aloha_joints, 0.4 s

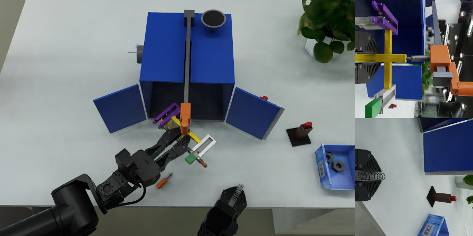R joints 17 -10 38 -121 -24 16 -78, 357 -151 19, 71 -46 -53, -54 -84 0, 15. L joints -38 51 -76 -104 47 -17 11, 492 -2 136, 70 -71 -7, -71 -70 -1, 14. Camera 159 4 871, 46 2 -89, 1 -100 -1
[-0.665, 0.898, -1.321, -1.819, 0.821, -0.301, 0.198, 0.13, 0.294, -0.168, 0.667, -2.117, -0.413, 0.288, -1.365, 0.14]

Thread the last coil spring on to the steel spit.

[-0.665, 0.898, -1.321, -1.819, 0.821, -0.301, 0.198, 0.00, 0.299, -0.203, 0.665, -2.192, -0.447, 0.353, -1.358, 0.00]
